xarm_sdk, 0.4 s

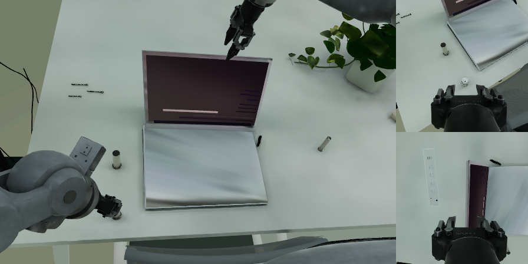R 689 -45 274, 14 15 -98, -99 3 -14, 50. L 335 252 133, 35 -21 -91, -50 -87 0, 51. Camera -3 197 847, 58 -18 -79, -10 -98 15
right.set_servo_cartesian([688.9, -45.5, 274.3, -172.1, 8.8, -90.4])
right.set_gripper_position(415)
left.set_servo_cartesian([334.6, 252.3, 132.8, 179.8, -24.1, -30.0])
left.set_gripper_position(424)

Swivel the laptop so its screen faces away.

right.set_servo_cartesian([685.4, -34.8, 213.7, -176.3, 9.1, -91.2])
right.set_gripper_position(421)
left.set_servo_cartesian([334.5, 252.4, 132.6, 179.8, -24.0, -30.0])
left.set_gripper_position(428)
